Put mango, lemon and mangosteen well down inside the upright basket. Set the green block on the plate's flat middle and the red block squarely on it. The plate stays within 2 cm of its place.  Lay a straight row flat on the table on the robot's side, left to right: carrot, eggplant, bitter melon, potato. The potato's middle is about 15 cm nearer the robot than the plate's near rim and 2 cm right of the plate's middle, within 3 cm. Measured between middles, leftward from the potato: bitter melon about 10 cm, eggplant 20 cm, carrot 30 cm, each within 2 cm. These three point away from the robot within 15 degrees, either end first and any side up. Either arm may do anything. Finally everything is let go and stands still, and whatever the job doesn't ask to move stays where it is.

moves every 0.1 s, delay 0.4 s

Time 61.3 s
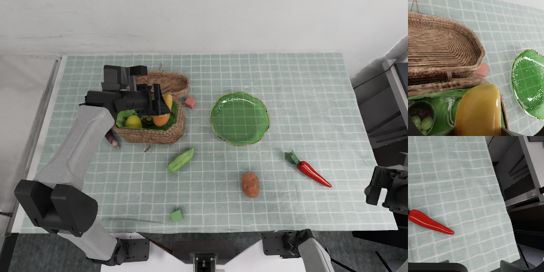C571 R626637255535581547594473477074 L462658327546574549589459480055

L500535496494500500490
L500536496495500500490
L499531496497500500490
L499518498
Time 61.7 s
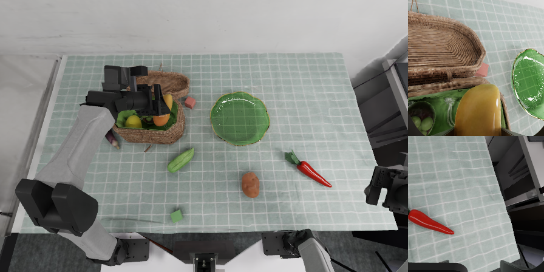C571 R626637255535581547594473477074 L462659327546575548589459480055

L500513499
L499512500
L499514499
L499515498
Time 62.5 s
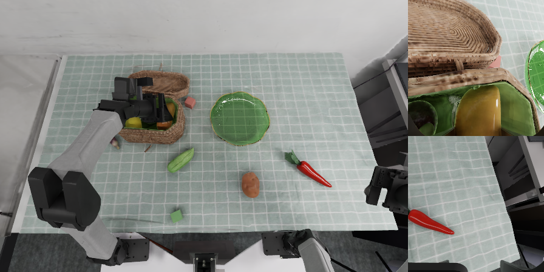C571 R626637255535581547594473477074 L463672326546576546589458481055

L499508498
L499506499
L499504499
L499504499
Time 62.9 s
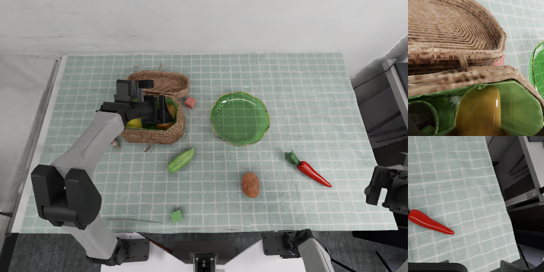C571 R626637255535581547594473477074 L463675326546576546589458481055

L499504499
L499503500
L499502500
hold
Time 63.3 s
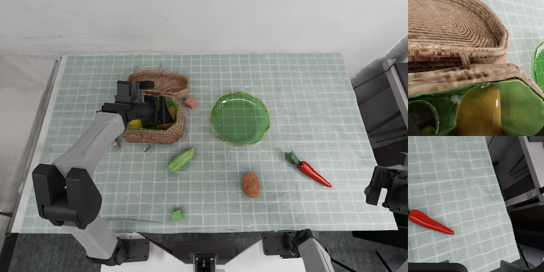C571 R626637255535581547594473477074 L462676326546576545589458481055

hold
hold
L500500500500500500518
L501500500500500500518
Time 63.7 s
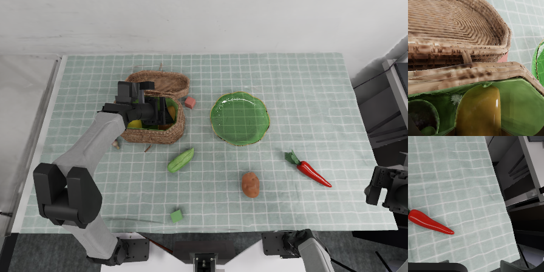C571 R626637255535581547594473477074 L462677326546577545589458481055

L500487506503500500517
L500474511506500499500
L491454512507500500500
L482434511508500500500
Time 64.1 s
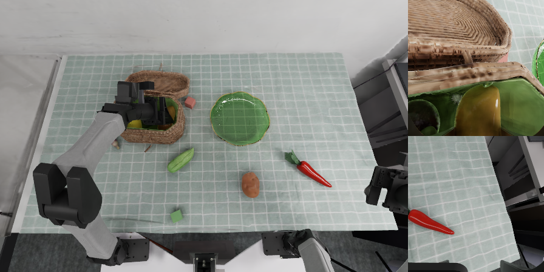C571 R626637255535581547594473477074 L462677326546577545589458481065

L476419509510501501500
L483432508511502500500
L485425504513503501500
L495432487509507504500
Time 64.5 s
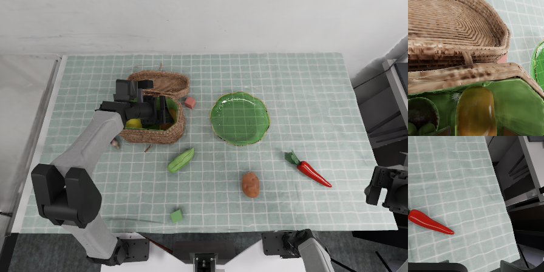C571 R626637255535581547594473477074 L461674326546578543589457482073

L502435475509510506500
L508444470512512508500
L511453466513514510500
L514465463512514511500
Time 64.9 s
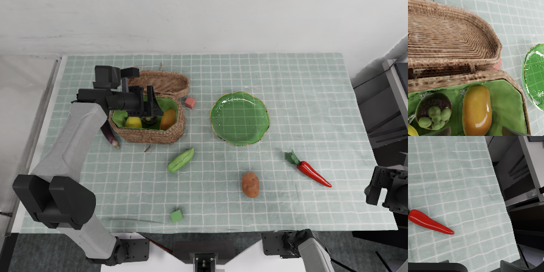C571 R626637255535581547594473477074 L454660325545578543589459482073

L513482457509514513500
L509495456508514514500
L506498462507512513500
L506501465509513512500
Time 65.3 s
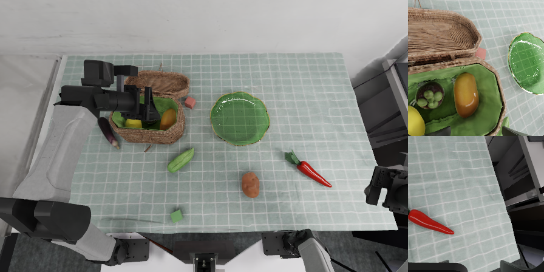C571 R626637255535581547594473477074 L456648316545579542589465469073

L507504467510513512500
L507505468509513511500
L508508470510514510500
L507512471511514510500
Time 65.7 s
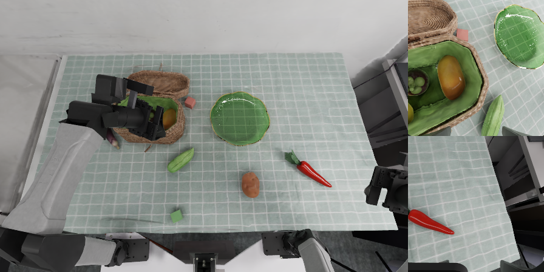C571 R626637255535581547594473477074 L460649303543582538586476455073

L507514470510514510500
L508515473509513509500
L507514478509512508500
L505512481508510507500
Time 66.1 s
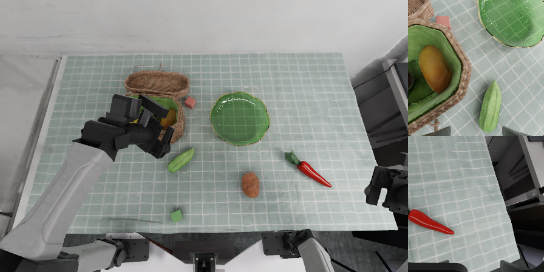C571 R626637255535581547594473477074 L464655293541584536580486441073

L504509484508509506500
L503503490508507504500
L503500496507504503500
L503499501506502502500
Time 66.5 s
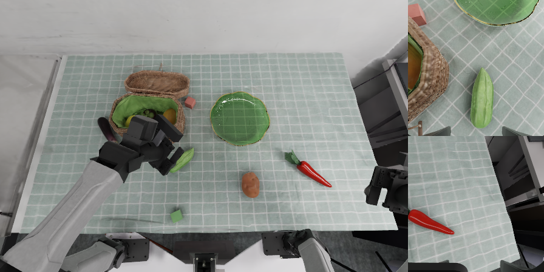C571 R626637255535581547594473477074 L468664284539586534571495430073

L503499503505501501500
L503500503504500501500
L503502502
L503504501
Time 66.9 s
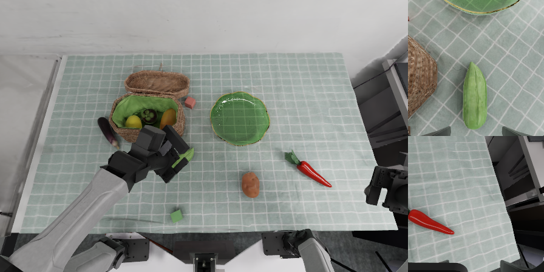C571 R626637255535581547594473477074 L470669280539586533566499425073

L503506501
L502506500
L502503499
L501501498
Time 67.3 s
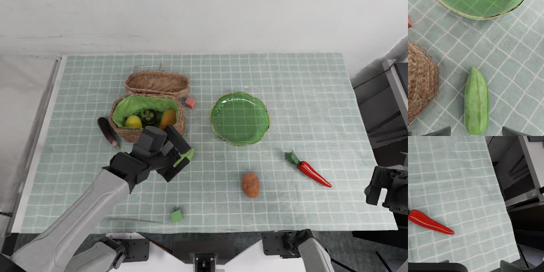C571 R626637255535581547594473477074 L471669282540584536565501424073

hold
hold
hold
hold
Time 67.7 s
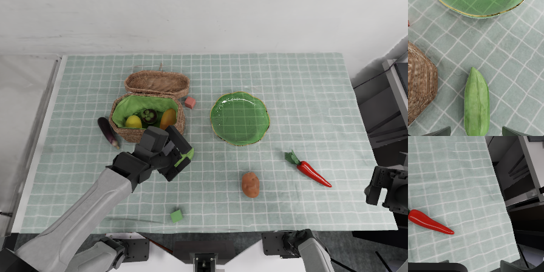C571 R626637255535581547594473477074 L471671282540585536565502424073

hold
L500498500
L500498500
L500498500
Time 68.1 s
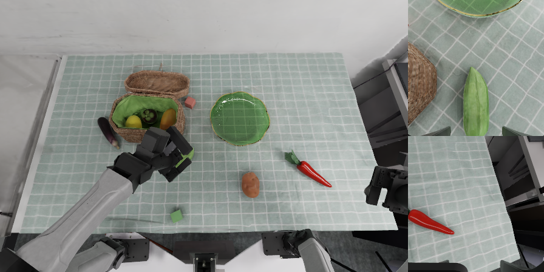C571 R626637255535581547594473477074 L472671282539585536565503424073

L501498500
L501498500
L500498500
L506510504
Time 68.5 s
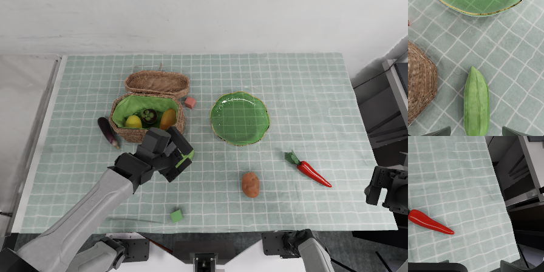C571 R626637255535581547594473477074 L471672282538585536565503424073

L511522508
L514533509
L512540506496499502500
L508535504496499502500
L506527503497499502500
L503517501
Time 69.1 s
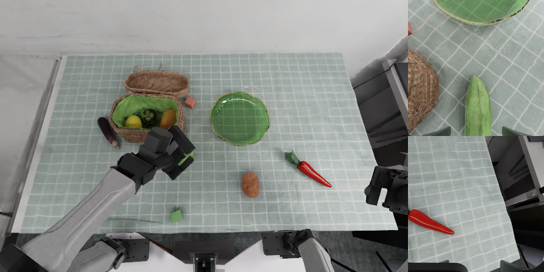C571 R626637255535581547594473477074 L475674285540583540565505424073

L501511499
L499507499
L499507500
L499507500
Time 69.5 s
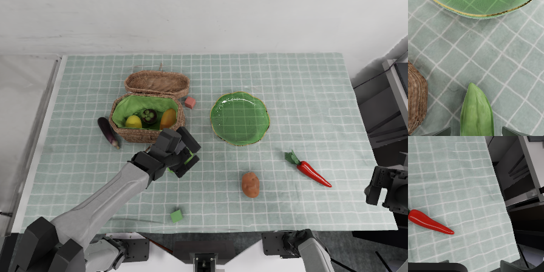C571 R626637255535581547594473477074 L478683287539584538565504424073

L499506500
L500503500499500500460
L500501500500500500460
L500500500500500500460
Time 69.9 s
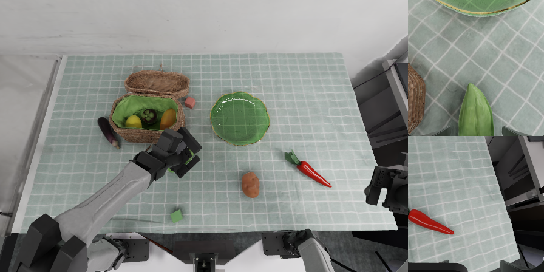C571 R626637255535581547594473477074 L478684287539584538566504425073

L500500500500500500460
L500500500500500500460
L500500500500500500460
L503487506502500498490
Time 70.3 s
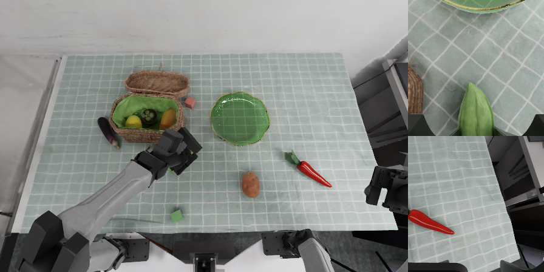C571 R626637255535581547594473477074 L478685287538585537566503425042

L507474512505500496490
L509457502503500498490
L510441493500500500490
L512446497503500498490
L513457508507499495490
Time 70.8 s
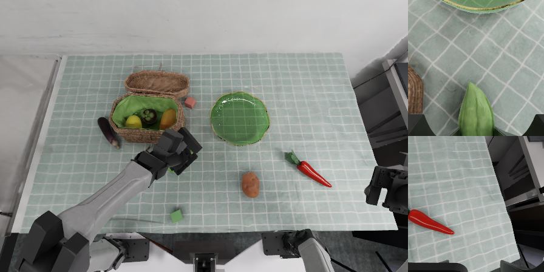C571 R626637255535581547594473477074 L478685287538585537566503425041

L507472509506499495490
L503480505504499497490
L503481505504500497490
L503481505504500497490
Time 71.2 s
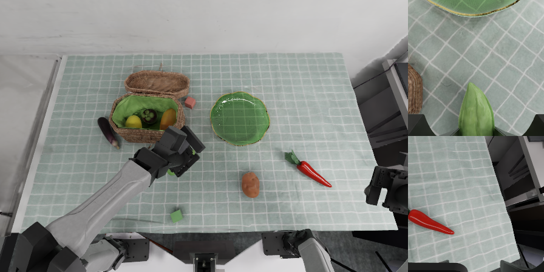C571 R626637255535581547594473477074 L479676284536587533565502424041

L504481506504500497490
L503485505504500498490
L501492503
hold
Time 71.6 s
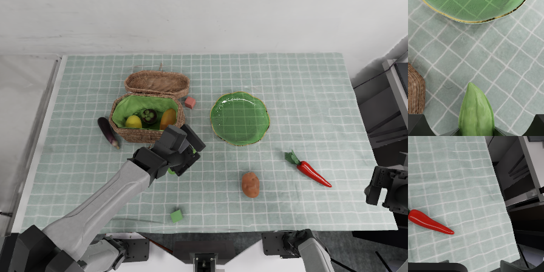C571 R626637255535581547594473477074 L480674284537587534565502424041

hold
hold
L509503494497493501490
L519504487494487502490
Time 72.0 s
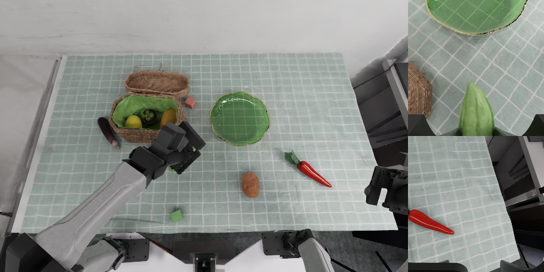C571 R626637255535581547594473477074 L481670285539584537566503425041

L529507482492481503490
L531512481491476504490
L529519481491472505490
L528520481493469505490
L529518482496468504490
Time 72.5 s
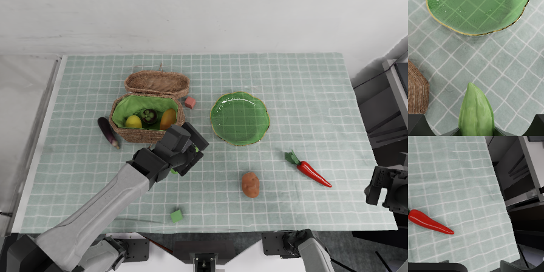C571 R626637255535581547594473477074 L484668283536586538570503428041

L530517483498467503490
L530517483500467502490
L530518483502467501490
L530518484504468500490
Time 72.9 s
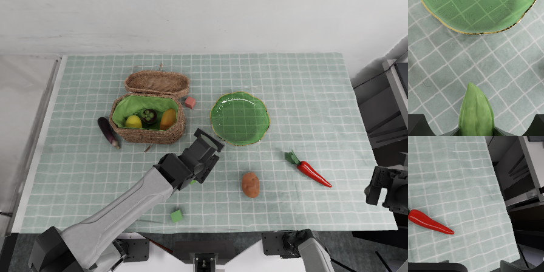C571 R626637255535581547594473477074 L496670276523590538584501446041

L528517486506471499490
L521516491505476499490
L513520495504481500490
L508524499503486500490
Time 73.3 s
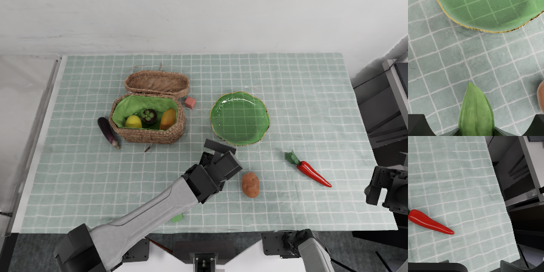C571 R626637255535581547594473477074 L507672268510590543596503471041

L506527498502490501490
L505526497502493501490
L503526496501494502490
L500527495500495503490
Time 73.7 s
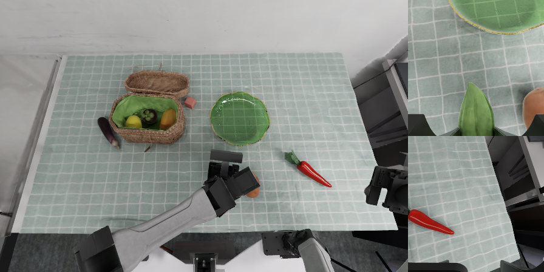C571 R626637255535581547594473477074 L515675265502587549600502492041

L499529495500496504490
L499529495500497504490
L498529494499497504490
L496527494499497504490
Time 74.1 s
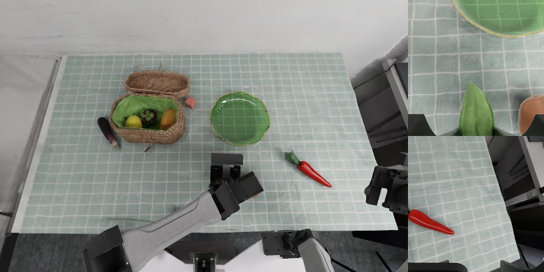C571 R626637255535581547594473477074 L518677265501585553600499499041

L494526495498498505490
L493524495498499505490
L493524496498500505490
L493523495498500505490
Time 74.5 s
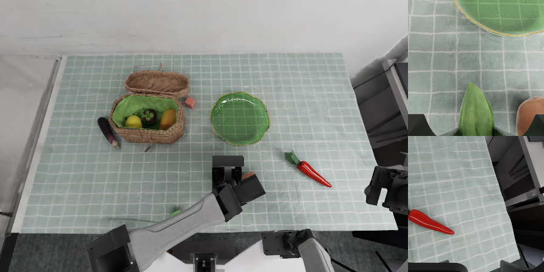C571 R626637255535581547594473477074 L519679265500584554600498503041

L492523495498500505490
L492521495498500505490
L495513497499500503490
L499504499
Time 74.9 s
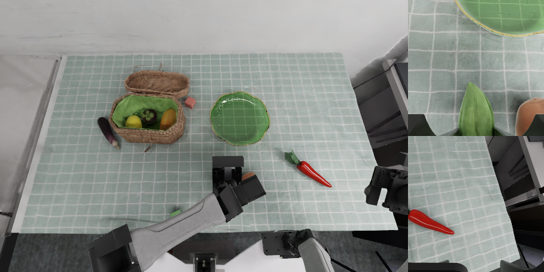C571 R626637255535581547594473477074 L520680265500584554600498504041

hold
hold
L500499500500500500533
L500499500500500500533
